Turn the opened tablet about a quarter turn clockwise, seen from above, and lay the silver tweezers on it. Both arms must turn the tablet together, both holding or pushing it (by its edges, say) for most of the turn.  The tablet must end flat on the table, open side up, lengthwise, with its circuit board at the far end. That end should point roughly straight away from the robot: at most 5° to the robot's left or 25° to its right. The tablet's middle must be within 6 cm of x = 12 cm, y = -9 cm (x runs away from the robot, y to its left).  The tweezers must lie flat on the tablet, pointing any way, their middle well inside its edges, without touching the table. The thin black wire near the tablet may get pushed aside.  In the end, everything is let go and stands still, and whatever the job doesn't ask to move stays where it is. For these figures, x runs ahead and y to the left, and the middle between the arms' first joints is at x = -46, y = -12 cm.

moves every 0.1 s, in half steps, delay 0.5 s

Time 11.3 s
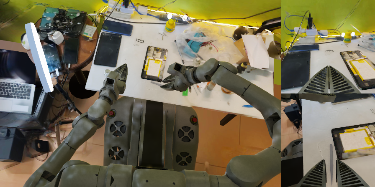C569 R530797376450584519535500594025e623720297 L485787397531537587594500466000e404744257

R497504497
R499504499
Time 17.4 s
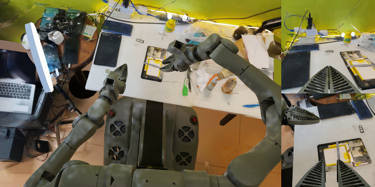C569 R529779392450585519535500594029e615713309 L485787397531537587594500466000e404744257

hold
hold
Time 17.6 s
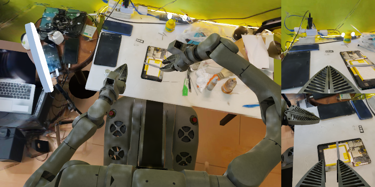C569 R529779392450585519535500594029e615713309 L485787397531537587594500466000e404744257

hold
hold
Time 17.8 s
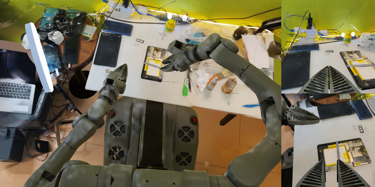C569 R529779392450585519535500594029e615713309 L485787397531537587594500466000e404744257

hold
hold
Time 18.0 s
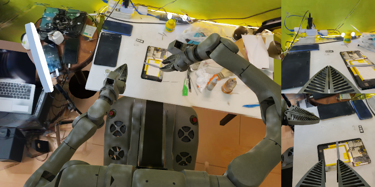C569 R529779392450585519535500594029e615713309 L485787397531537587594500466000e404744257

hold
hold
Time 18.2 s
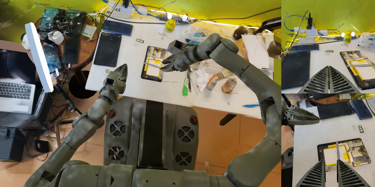C569 R529779392450585519535500594029e615713309 L485787397531537587594500466000e404744257

done
